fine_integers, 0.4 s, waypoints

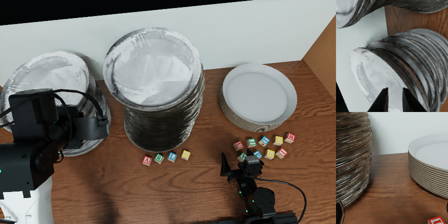R 243 -235 176, 99 6 -8, 6 -100 -6, 92. L 324 234 417, 68 -1 -74, -73 10 -67, 15. Camera 54 11 912, 46 -3 -89, -10 -99 -2
24264,-23515,17568,-22437,11,-20720,9240,32427,23363,41724,-16822,18731,-6696,1534

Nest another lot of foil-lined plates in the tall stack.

24264,-23515,17570,-22425,10,-20732,9240,32357,37435,37047,-19175,15699,-4303,2052
